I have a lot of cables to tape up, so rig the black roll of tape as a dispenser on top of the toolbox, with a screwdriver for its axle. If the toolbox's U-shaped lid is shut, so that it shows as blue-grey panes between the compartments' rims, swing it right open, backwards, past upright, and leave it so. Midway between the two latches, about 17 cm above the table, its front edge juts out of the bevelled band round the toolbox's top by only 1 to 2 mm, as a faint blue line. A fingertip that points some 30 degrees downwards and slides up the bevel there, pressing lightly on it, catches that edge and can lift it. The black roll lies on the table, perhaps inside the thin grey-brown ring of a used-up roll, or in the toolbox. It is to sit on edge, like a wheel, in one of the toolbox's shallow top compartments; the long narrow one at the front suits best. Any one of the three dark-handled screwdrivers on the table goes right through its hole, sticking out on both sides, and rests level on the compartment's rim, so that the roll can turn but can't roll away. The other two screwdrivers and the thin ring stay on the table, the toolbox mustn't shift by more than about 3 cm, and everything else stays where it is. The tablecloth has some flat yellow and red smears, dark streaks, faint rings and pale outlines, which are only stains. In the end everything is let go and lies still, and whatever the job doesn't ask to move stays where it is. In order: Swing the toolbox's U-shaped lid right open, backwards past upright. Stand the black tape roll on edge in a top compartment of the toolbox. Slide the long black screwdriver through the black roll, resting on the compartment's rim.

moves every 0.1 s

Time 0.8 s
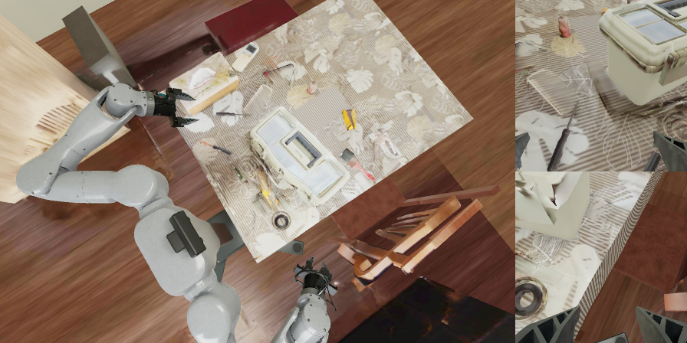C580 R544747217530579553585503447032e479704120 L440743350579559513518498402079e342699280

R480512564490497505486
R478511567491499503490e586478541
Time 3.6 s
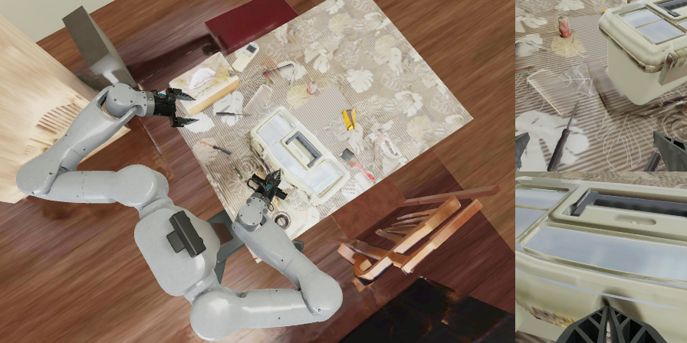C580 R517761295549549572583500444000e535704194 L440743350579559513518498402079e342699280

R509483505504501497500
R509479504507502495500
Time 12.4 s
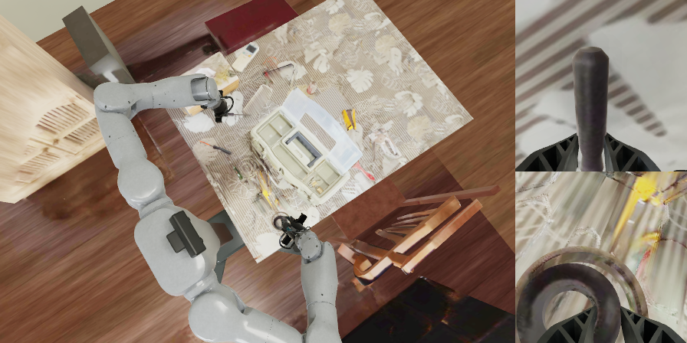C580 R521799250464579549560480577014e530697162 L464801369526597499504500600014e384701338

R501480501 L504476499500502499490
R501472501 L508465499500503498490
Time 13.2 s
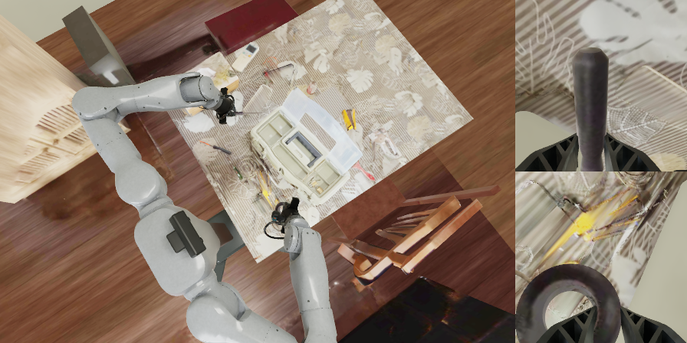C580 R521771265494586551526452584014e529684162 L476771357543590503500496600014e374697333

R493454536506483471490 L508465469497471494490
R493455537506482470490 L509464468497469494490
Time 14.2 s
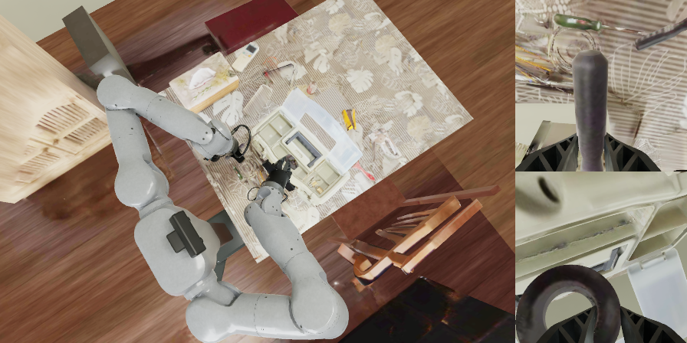C580 R522744304536550579431457559014e527665198 L478752313522597511436505576014e395696342

R501504512502496492490 L503497484498499503490
R500503504 L503498496
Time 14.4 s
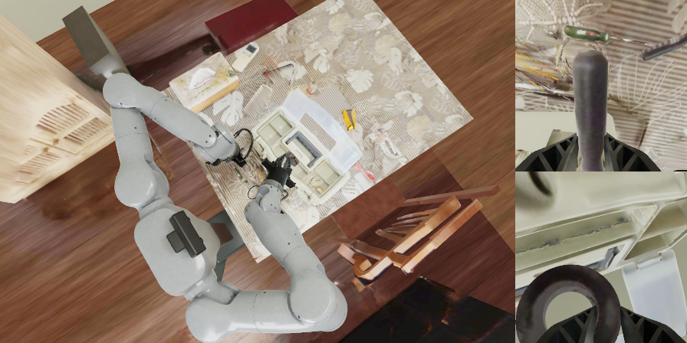C580 R522745306537548580428460557014e527665201 L478752311520597510435505576014e399695343

L502499501
L501499501
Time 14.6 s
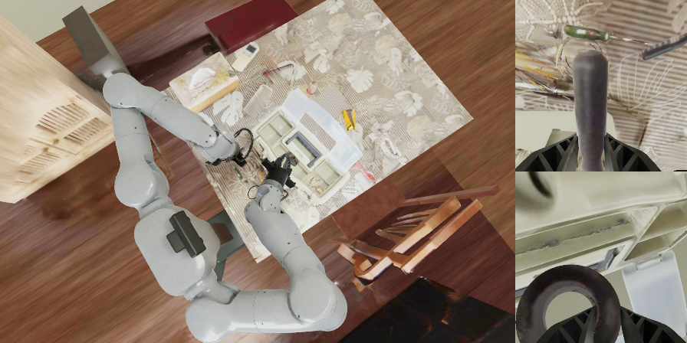C580 R523745306537548580428460557014e527665202 L478752311520597511435505576014e399695343

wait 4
R500506500
R499511500500499500490
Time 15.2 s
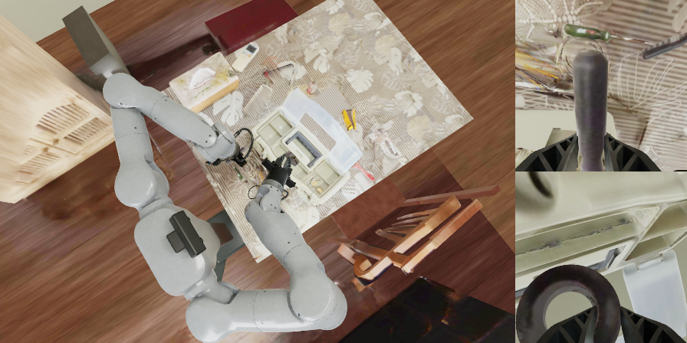C580 R523746306537547580428460557014e527665202 L478752311520597511435505576014e399695343

R499519500
R500523501500499500490
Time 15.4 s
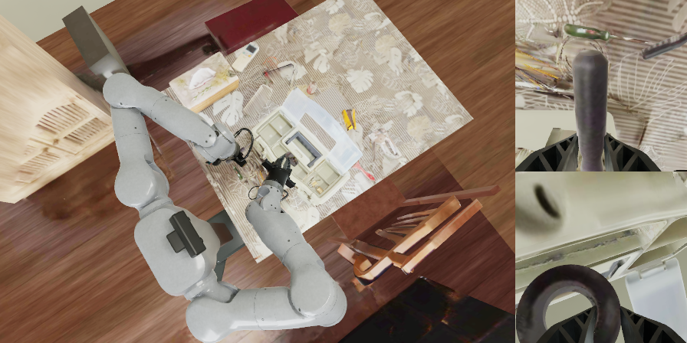C580 R523750307536547581427460556014e528667204 L478752311520597511435505576014e399695343

R500522501
R501518500 Le499491499
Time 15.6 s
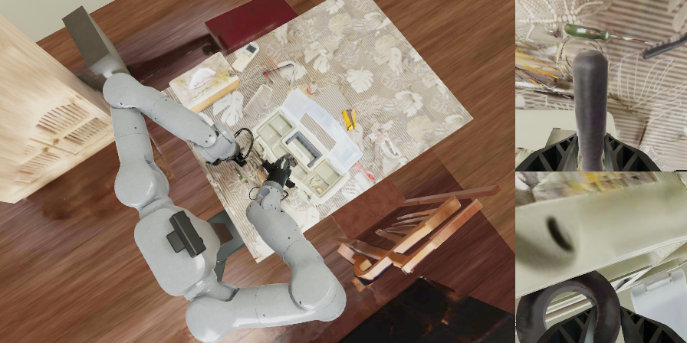C580 R523753307536547581427460555014e528669206 L478752311520597511435505576014e399695343

R502512501 Le498489499
R502509502e504512501
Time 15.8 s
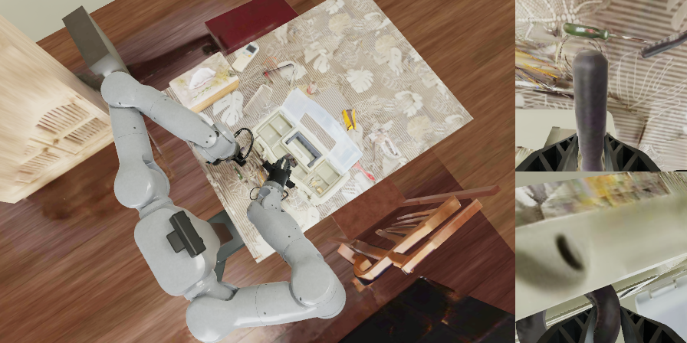C580 R523756307536547581427460556014e528671207 L478752311520597511435505576014e399693343

R502506502e504511499
R502505500
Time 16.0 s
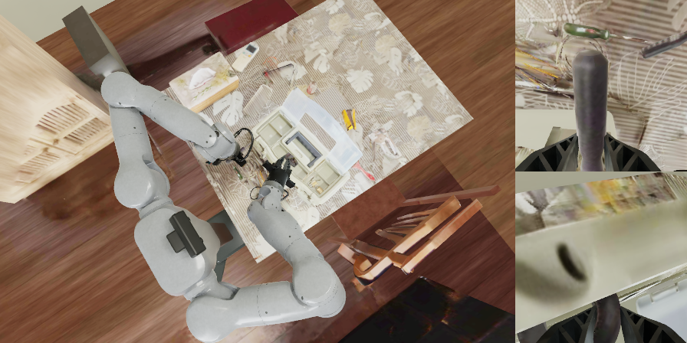C580 R523757308536547581427460555014e529673207 L478752311520597511435505576014e399693343

R501503500500500500514
R500501500500500500509
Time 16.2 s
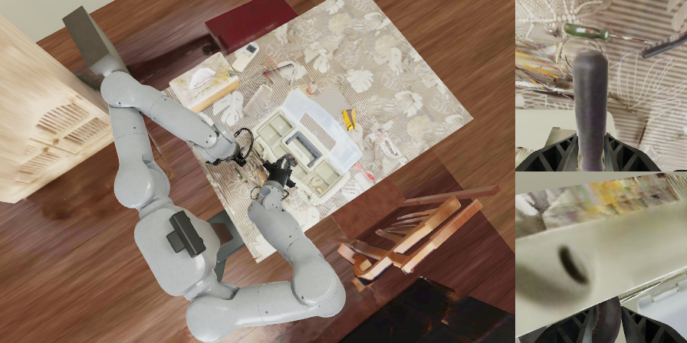C580 R524757308535546581427460555019e530674207 L478752311520597511435505576014e399693343

R500501499500500500506
R501502498
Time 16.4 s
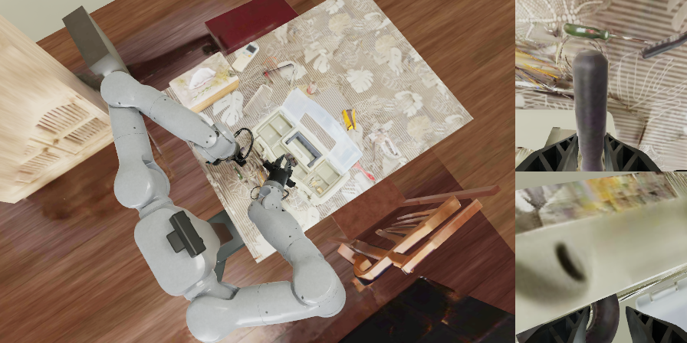C580 R524757308535546581426460555022e530674207 L478752311520597511435505576014e399692343

R501502499
R500502499
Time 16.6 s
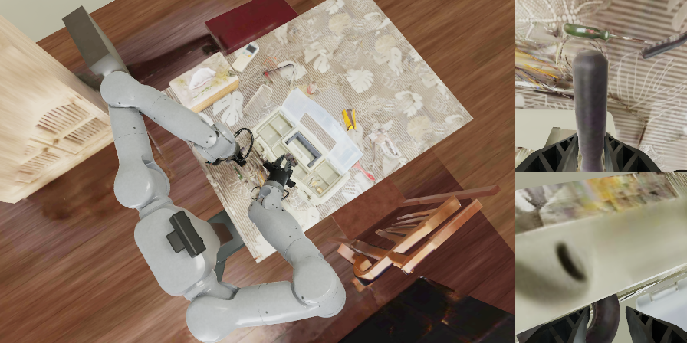C580 R524757308535546581427460555022e530674207 L478752311520597511435505576014e399692343

R499501496
R497499494
R494497489 Le499491499
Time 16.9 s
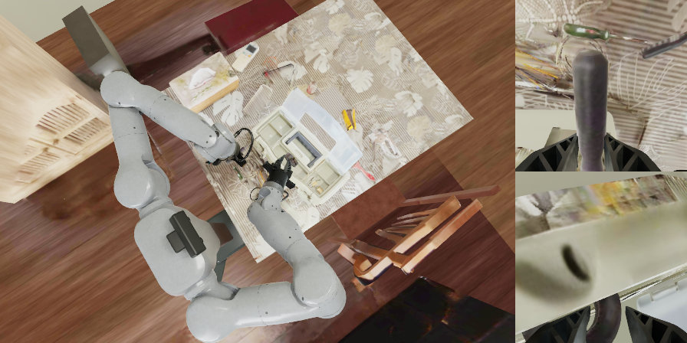C580 R523757306536547581427460555022e530673206 L478752311520597510435505576014e398692343

R492494486 Le499490499
R493491484500498499500 L505499494
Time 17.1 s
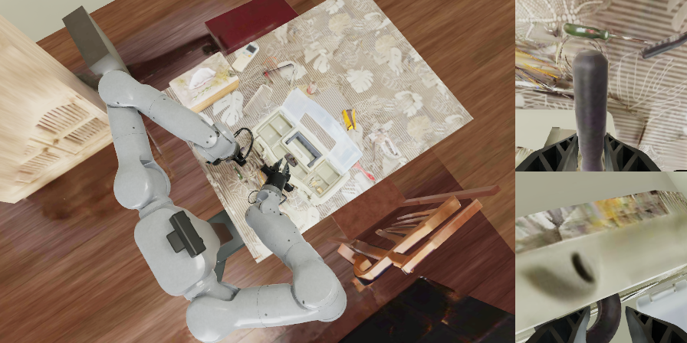C580 R522757304536547581427460556022e529672205 L478752311520597511435505576014e398690342

R495489483501495498500e503495476 L510500485
R504485479501484493526e503490452 L519502470
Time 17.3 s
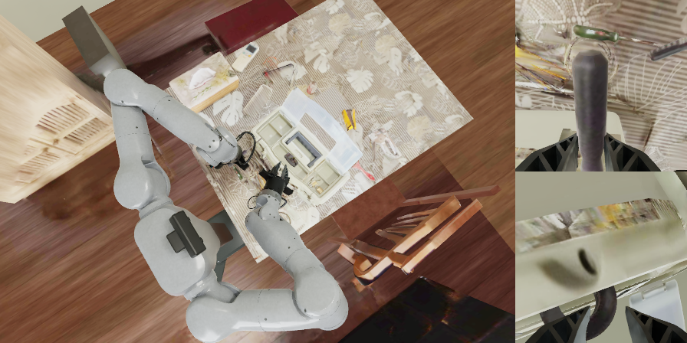C580 R519755300529546584421463548028e530670198 L481752306520597511434505575014e405689343

R513483473500475490526 L527502459
R524479469501474489528 L531503453e568465492
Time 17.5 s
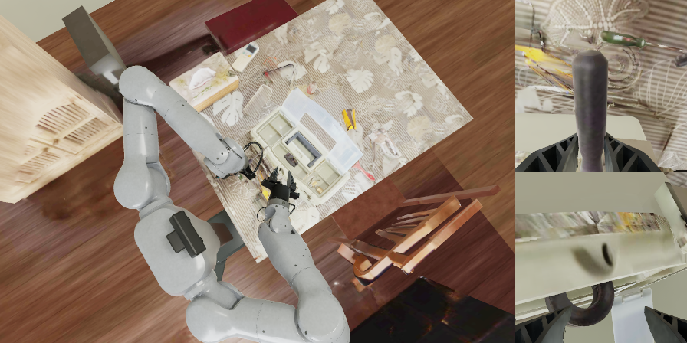C580 R520753294514546588410469530050e529667186 L487753296520598509434507575014e418685343

R525477470502474488516 L531503454e568461483
R527478471503475487520 L532504470503500500490
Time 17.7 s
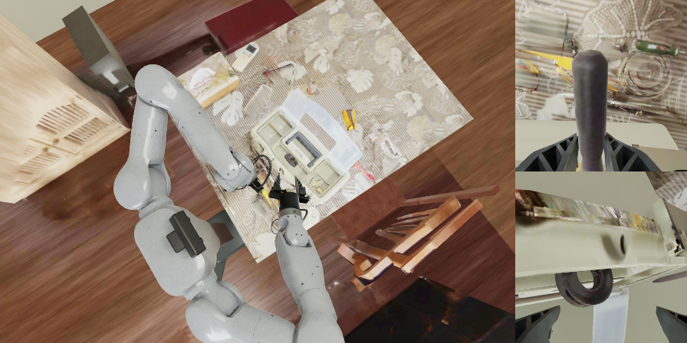C580 R523749287498545589403477510064e526664175 L493753287520597509435507576014e431679339

R525478472503474486514 L533506479
R524479471502474486510 L526507491
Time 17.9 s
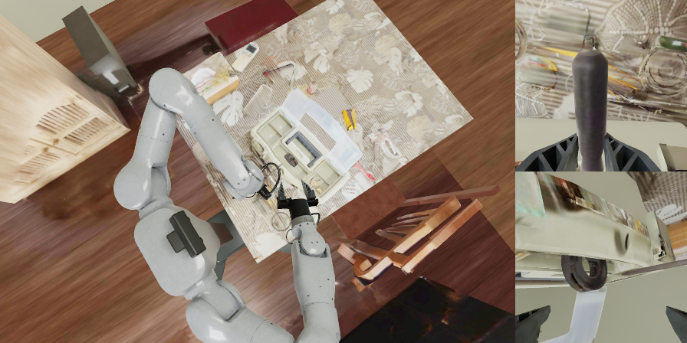C580 R526746281483545588402486489074e523663169 L499754282520597509435507575014e439677336

R524480472502473486500 L519506499e518480485
R520484479502480489500 L510503504e506476489
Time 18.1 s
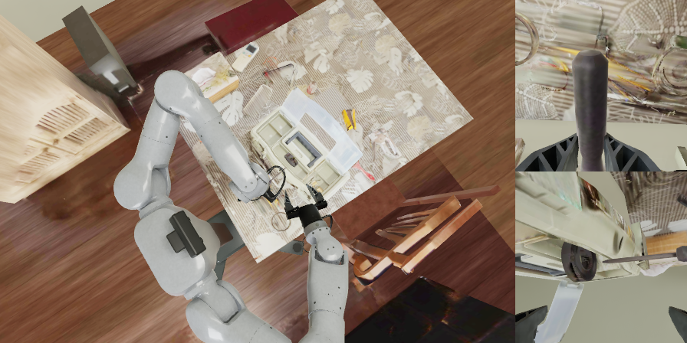C580 R529743275471546584405494470077e522662167 L502755280520598508435507576014e443675334

R517488486502487491500 L504500509504500500490
R507493493501493495500 L501500509
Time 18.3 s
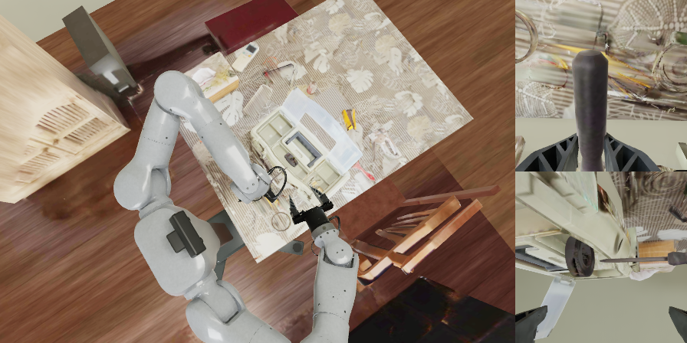C580 R532741272467547582407499463077e522662166 L503755280520598509435507576014e443674333

R504496499 L500500508
R500498501 L501500508
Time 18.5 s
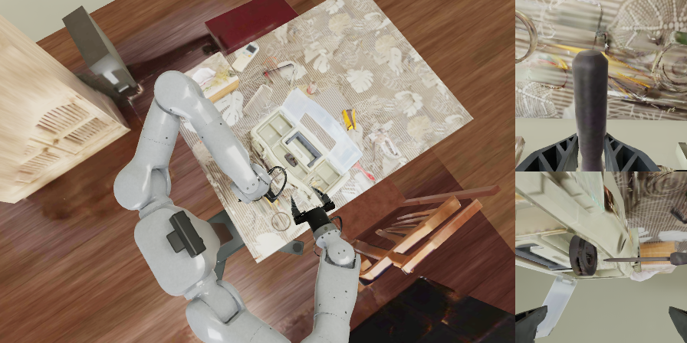C580 R532741272467547582407500462077e522662166 L503755280520598509435506576014e443673333

R500498501 L501500508
R500498501 L500500505
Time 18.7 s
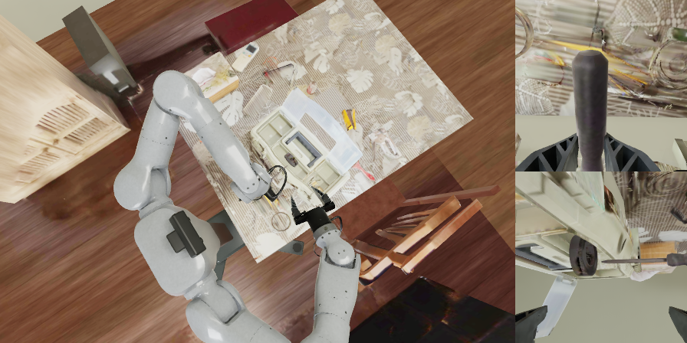C580 R532741272467547582407500462077e522662166 L503755281520597510435506576014e443673333

R499498501 L500500503
R499498500
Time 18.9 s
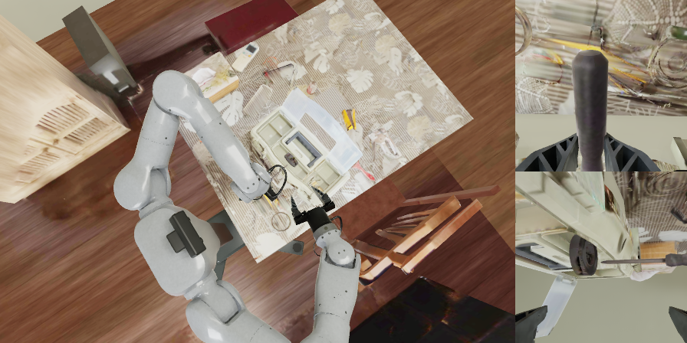C580 R533741272467547582407500462077e522662166 L503755282520597511435505576014e443672332

hold
hold
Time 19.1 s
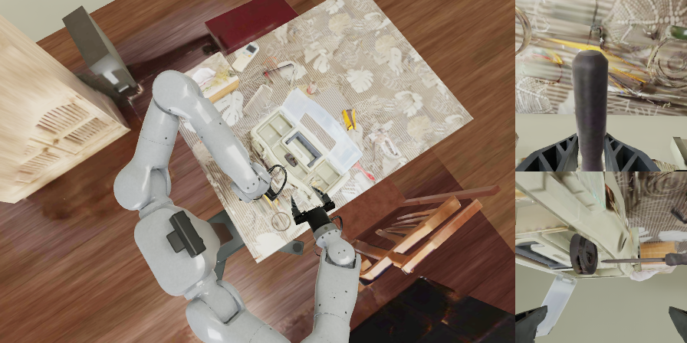C580 R532740272467547582408500462077e522662166 L503755282520597511435505576014e443672332

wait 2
L501501503500500500507
L503502505
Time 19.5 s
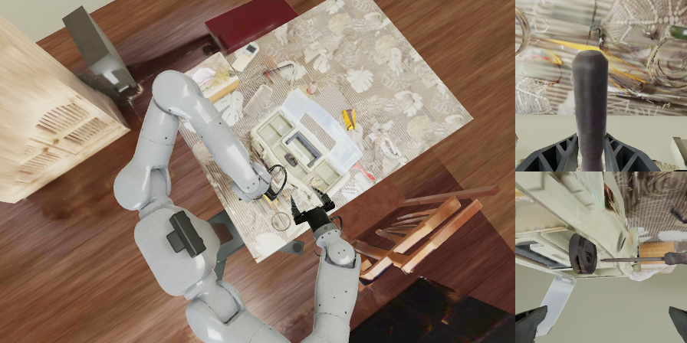C580 R532740272467547582408500462077e522662166 L503756282520597511435505576014e443672332

L508502511
L511502515e497495499
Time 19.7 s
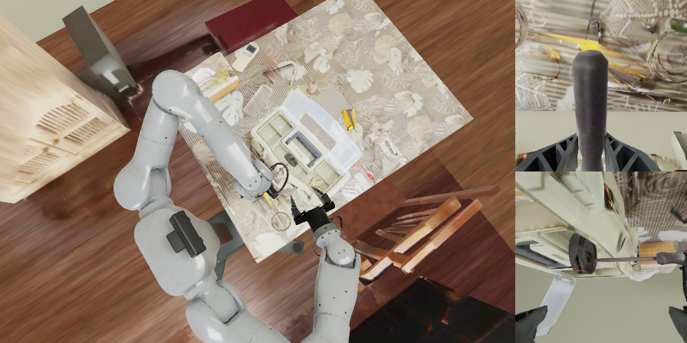C580 R532740272466547582408500462077e522662166 L505756285520597510436505576015e442672333

L516501518499498500500e498494498
L519498519
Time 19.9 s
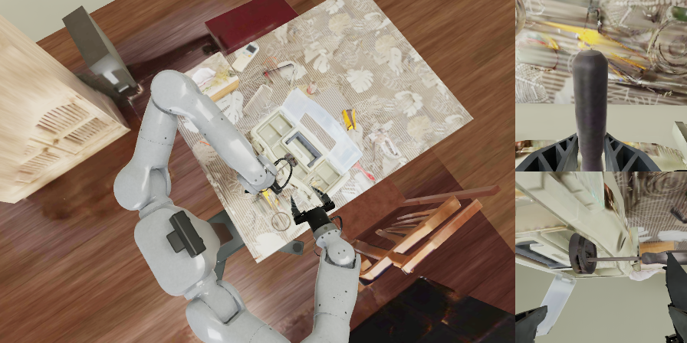C580 R532740272466547582408500462077e522662166 L508756288520597510435506576015e442671332

L520498519
L519499518499500501500
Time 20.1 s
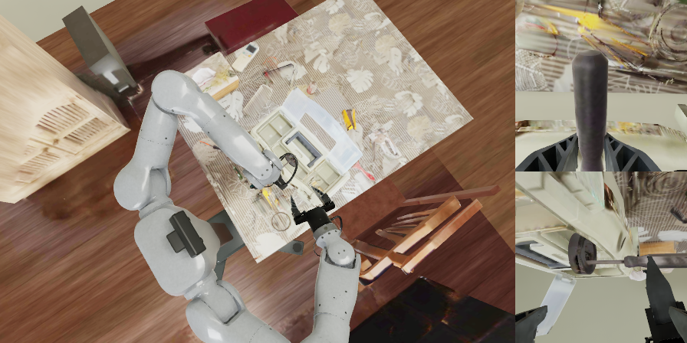C580 R532740272466547582408500462077e522662166 L512756292520598510435506576015e442671332

L518500517
L517501516499499502500
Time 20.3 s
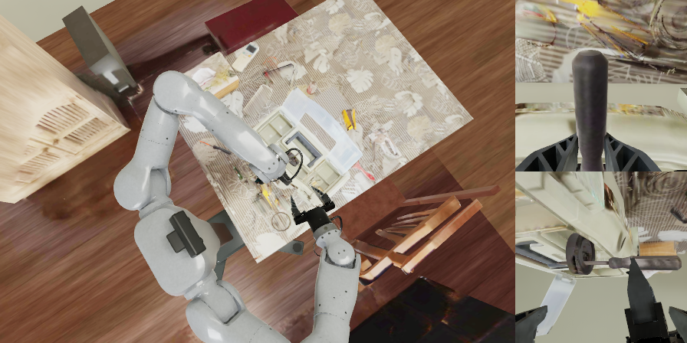C580 R532740272466547582408500462077e522662166 L516755295519598509435505576015e443672332

L514503513498499503500
L512503512497499503500
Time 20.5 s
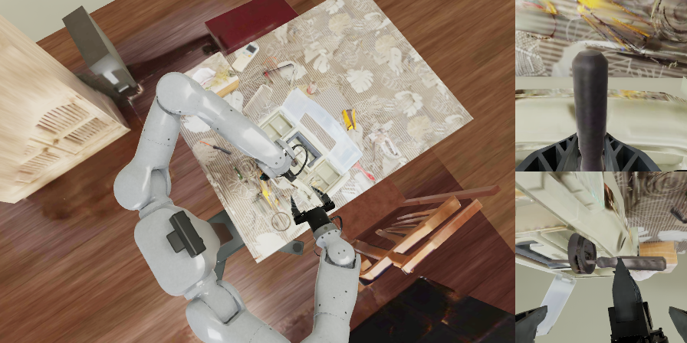C580 R532740272466547582408500462077e522662166 L519756297517598508435505576015e445672332

L509504510498499503500e506498496
L508504508e506497496
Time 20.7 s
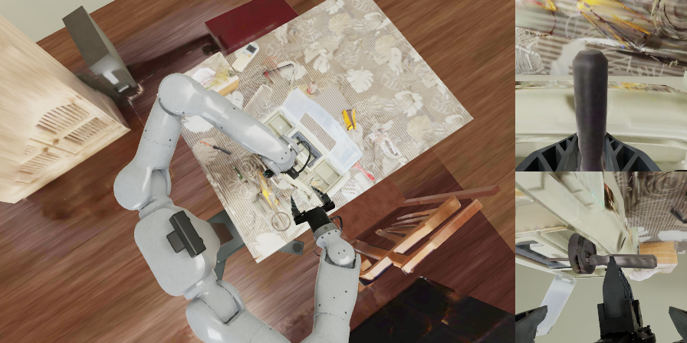C580 R532740272466547582408500462077e522662166 L520757298515599506434505575015e446673331

L508502508500500501500
L508502508
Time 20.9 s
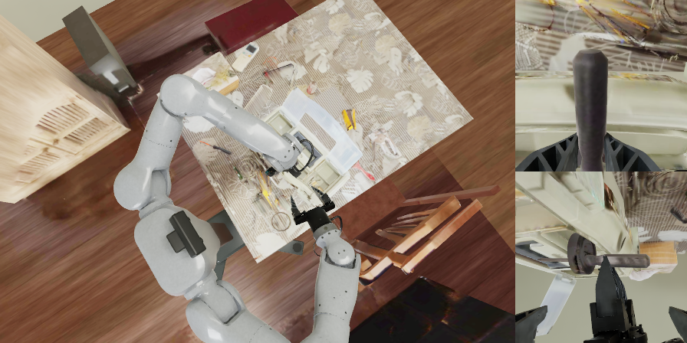C580 R532740272466547582408500462077e522662166 L522757300514599506435505575015e447672330

L507502507
L505501505
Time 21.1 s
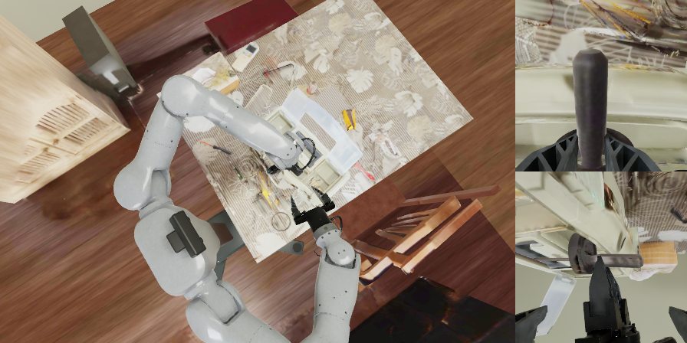C580 R532740272466547582408500462077e522662166 L524757301514599505434505575015e447673330

L503501503
hold
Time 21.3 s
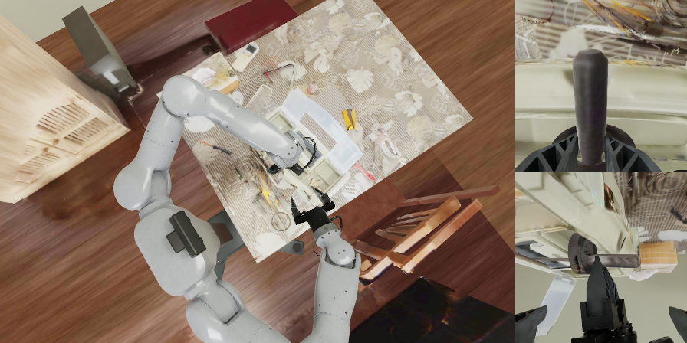C580 R532740272466547582408500462077e522662166 L524757302514599505434505575015e448673330

hold
hold
hold
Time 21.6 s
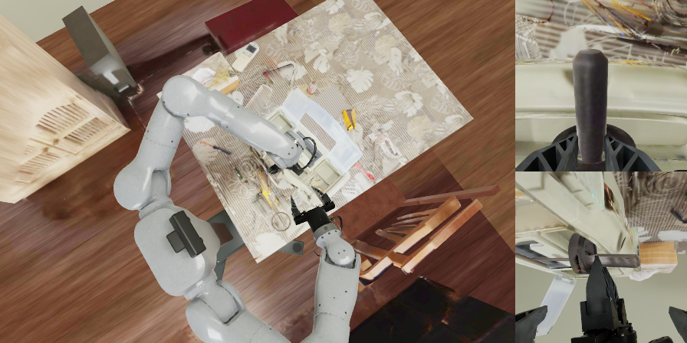C580 R532740272466547582408500462077e522662166 L524757302514599505434505575015e448673330

L500501501499500500517
L500500500499500500517
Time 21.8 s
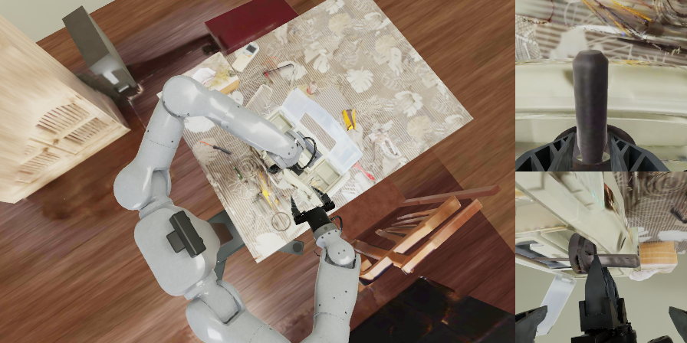C580 R532740272466547582408500462077e522662166 L524757302514599505435505575025e448673330

L499500501500499500510
hold
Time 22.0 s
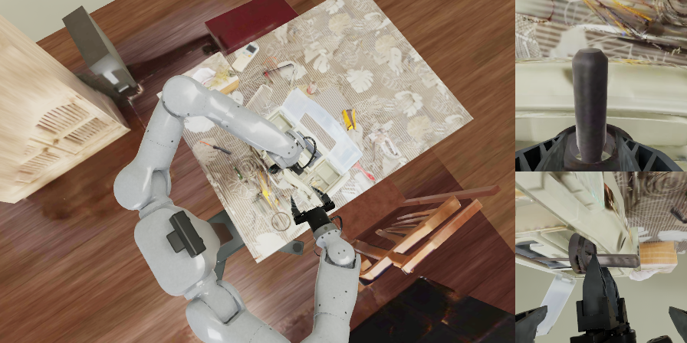C580 R532740272466547582408500462077e522662166 L524757302514599505434505575030e448673330

hold
hold
L499494499
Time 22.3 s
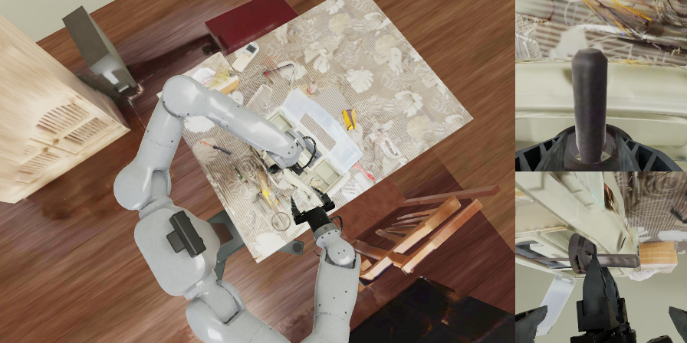C580 R532740272466547582408500462077e522662166 L524757302514599505434505575030e448673330

L499489499
L499478499
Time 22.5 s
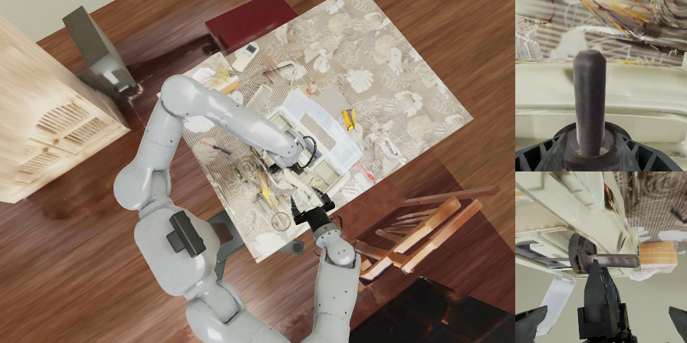C580 R532740272466547582408500462077e522662166 L524755302513599505434505575030e447672330

L498470499
L483464501500501499509
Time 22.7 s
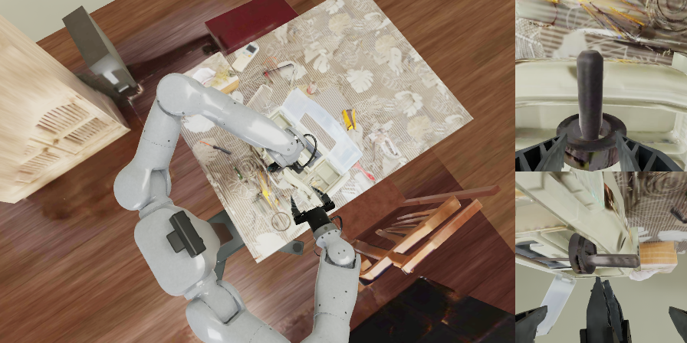C580 R532740272466547582408500462077e522662166 L523750302513599505434505575030e446670330

L466461502500501499509
L466467502500500499510e463476502
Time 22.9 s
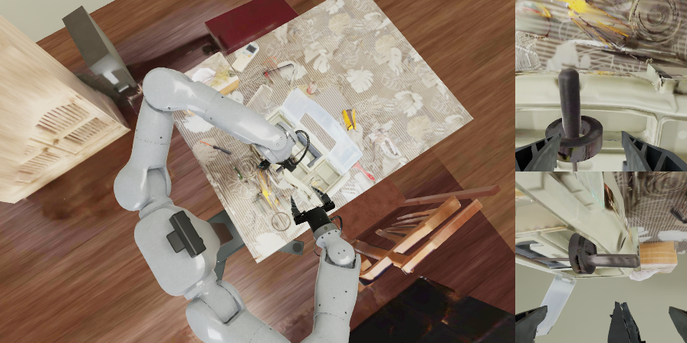C580 R532740272466547582408500462077e522662166 L516743302513599505434505575038e439667332

L474475501500500499506e470477497
L486487503
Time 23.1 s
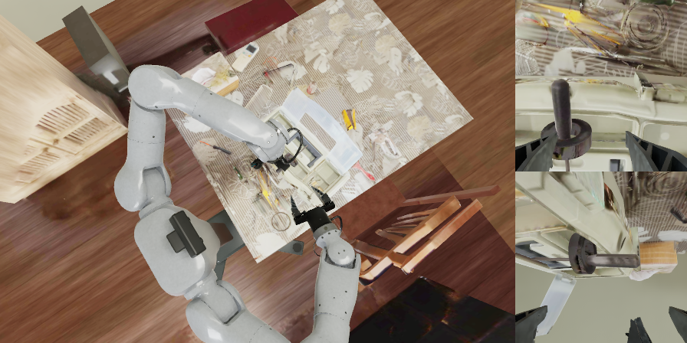C580 R532740272466547582408500462077e522662166 L510737302513599504434505575043e432662332

L497496502
hold
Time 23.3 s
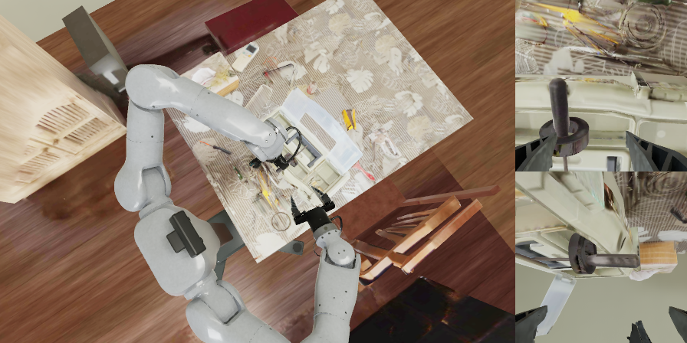C580 R532740272466547582408500462077e522662166 L510736303514599505434506575044e431661332

hold
hold
